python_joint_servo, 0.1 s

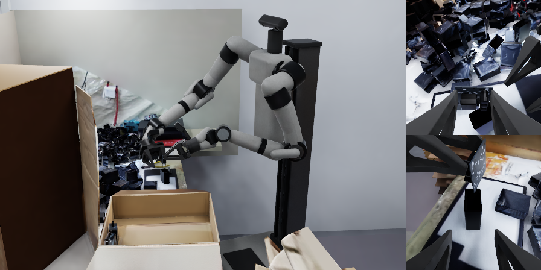R joints -26 25 -35 -63 17 -19 -73, 478 -20 61, -11 92 -37, 99 12 0, 45. L joints 23 19 -28 -137 -15 41 6, 461 45 118, 91 -20 -36, -29 -93 -23, 34. Camera 910 1701 831, -32 -88 -34, -94 34 0
right.servo_j([-0.458, 0.433, -0.616, -1.102, 0.293, -0.324, -1.269])
right.gripper.move(0.045)
left.servo_j([0.404, 0.332, -0.489, -2.395, -0.266, 0.710, 0.105])
left.gripper.move(0.034)

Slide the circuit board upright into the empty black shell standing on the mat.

right.servo_j([-0.457, 0.434, -0.619, -1.105, 0.292, -0.322, -1.270])
right.gripper.move(0.046)
left.servo_j([0.404, 0.333, -0.487, -2.397, -0.262, 0.711, 0.098])
left.gripper.move(0.024)
